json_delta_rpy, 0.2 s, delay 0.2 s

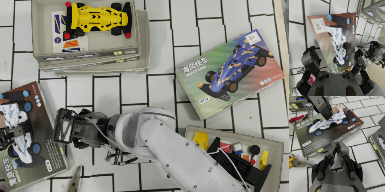R 351 209 39, 16 87 -47, 98 -18 0, 0. L 342 332 55, 44 -34 -83, 14 -89 44, 113. Camera 213 25 940, 22 -1 -97, -4 -100 0

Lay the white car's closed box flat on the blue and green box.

{"right": {"position": {"x": -1.1, "y": 3.6, "z": -2.1}}, "left": {"position": {"x": 0.8, "y": -2.6, "z": -3.5}}}
